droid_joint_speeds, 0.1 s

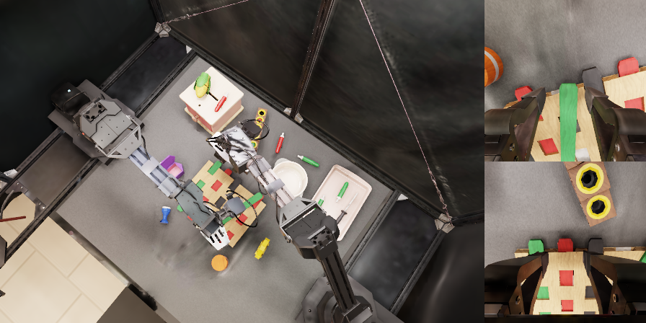R joints -18 43 -30 4 77 73, 149 51 60, -9 1 -100, -4 -100 0, 37. L joints -5 35 -10 1 65 -76, -44 -25 27, 0 -1 -100, 31 95 -1, 45. Camera -63 -174 1107, 22 18 -96, 61 -79 -1

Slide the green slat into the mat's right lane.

[0.00, 0.00, 0.00, 0.00, 0.00, 0.00, 0.42, 0.00, 0.00, 0.00, 0.00, 0.00, 0.00, 0.26]
